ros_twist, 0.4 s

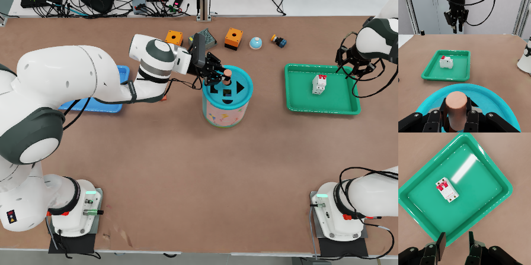R 452 -529 243, 0 0 -100, -69 -72 0, 38. L 429 -78 262, -1 -89 -46, -100 1 0, 30. Camera -98 3 1024, 36 2 -93, 1 -100 -2

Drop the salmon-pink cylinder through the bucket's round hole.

right_twist: {linear: {x: 0.000, y: 0.000, z: 0.000}, angular: {x: 0.00, y: 0.00, z: 0.00}}
right_gripper: {position: 0.039}
left_twist: {linear: {x: 0.000, y: 0.001, z: -0.018}, angular: {x: 0.00, y: 0.00, z: 0.00}}
left_gripper: {position: 0.000}
